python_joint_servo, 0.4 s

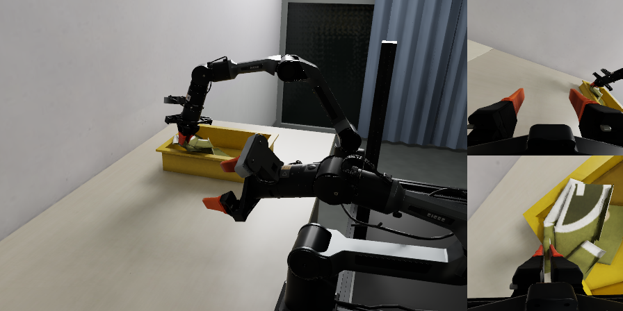R joints 5 128 -111 3 63 49, 491 -163 119, 27 9 -96, -50 -83 -22, 12. L joints -1 11 -14 -13 25 -11, 185 282 235, 96 -10 -27, 1 -93 37, 88. Camera -83 925 596, 32 -86 -40, -94 -35 1
right.servo_j([0.095, 2.241, -1.929, 0.046, 1.093, 0.849])
right.gripper.move(0.012)
left.servo_j([-0.022, 0.192, -0.236, -0.220, 0.432, -0.191])
left.gripper.move(0.088)

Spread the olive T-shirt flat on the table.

right.servo_j([0.040, 2.104, -1.839, 0.158, 0.995, 0.763])
right.gripper.move(0.000)
